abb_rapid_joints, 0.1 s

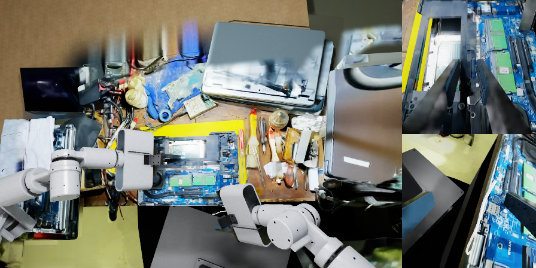R joints -9 99 -25 -55 -34 -43 79, 361 41 21, -27 66 -71, 75 60 27, 94. L joints -123 -59 146 -107 -55 61 16, 470 192 52, 20 -61 -77, -95 -31 -1, 21. Camera 482 -28 889, 11 20 -97, 30 -94 -16
T_ROB_R: MoveAbsJ [-9.1,98.9,-25.0,-55.5,-34.2,-43.1,78.8], vmax, fine, tool0;
T_ROB_R: g_MoveTo 94.0;
T_ROB_L: MoveAbsJ [-123.5,-59.4,146.1,-107.1,-54.8,61.3,16.4], vmax, fine, tool0;
T_ROB_L: g_MoveTo 21.3;

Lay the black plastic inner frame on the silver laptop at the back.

T_ROB_L: MoveAbsJ [-124.7,-61.1,144.2,-104.7,-56.0,63.0,17.8], vmax, fine, tool0;
T_ROB_L: g_MoveTo 0.0;
